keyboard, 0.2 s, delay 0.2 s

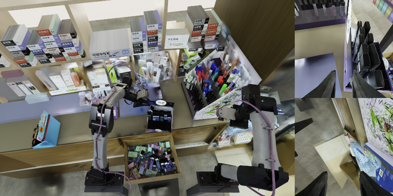R 396 733 354, 4 98 21, 25 -21 95, 40. L -18 868 553, 86 51 -9, -9 -2 -100, 20. Camera 1016, -2 83 56, 100 3 0

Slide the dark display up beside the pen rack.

R> x1 L> s1 x10
